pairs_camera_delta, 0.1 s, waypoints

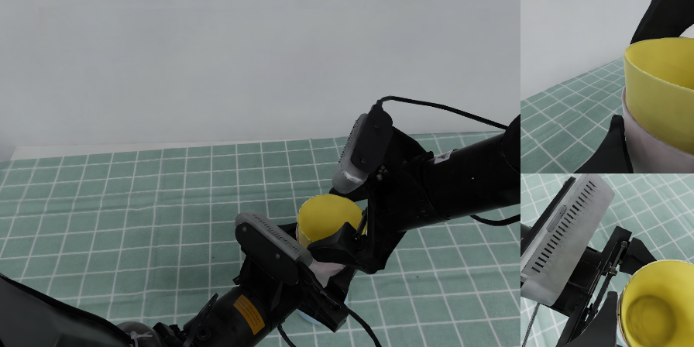R 79 51 477, -62 31 72, 38 -68 62, 75. L 83 86 519, 72 -42 56, 69 52 -51, 69. Camera 575, -4 -68 -73

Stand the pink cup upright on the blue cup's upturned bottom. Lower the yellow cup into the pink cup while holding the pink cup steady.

R: position x=+0 y=+1 z=+1 rotation rx=+0.1 ry=+0.6 rz=+0.1 grip=-9 | L: position x=+0 y=+0 z=+0 rotation rx=+0.1 ry=+0.1 rz=+0.0 grip=-16
